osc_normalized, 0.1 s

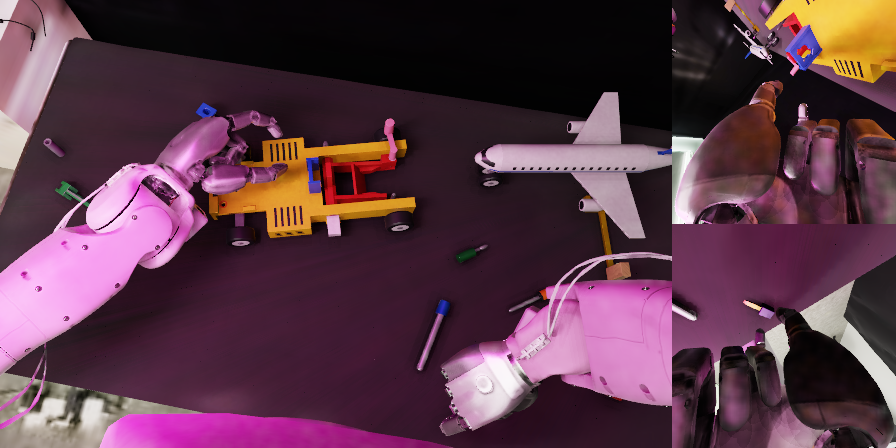R 209 -193 43, -20 -9 -98, 28 -96 3, 34, tips -49 -75 199, -46 -117 199, -26 -78 97, -6 -81 91, 13 -87 80. L 521 136 136, 25 -78 -57, 94 33 -3, 43, tips -53 72 195, -53 125 195, -28 80 95, -8 83 91, 11 89 80. Camera 220 2 802, 30 5 -95, 16 -99 0

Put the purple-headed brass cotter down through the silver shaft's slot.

[-0.014, -0.006, -0.035, -0.001, 0.000, 0.011, 0.24, 0.000, 0.000, 0.000, 0.000, 0.000, 0.000, 0.000, 0.000, 0.000, 0.000, 0.000, 0.000, 0.000, 0.000, 0.000, 0.000, 0.000, 0.000, 0.000, 0.000, 0.000, 0.04, 0.000, 0.000, 0.000, 0.000, 0.000, 0.000, 0.000, 0.000, 0.000, 0.000, 0.000, 0.000, 0.000, 0.000, 0.000]
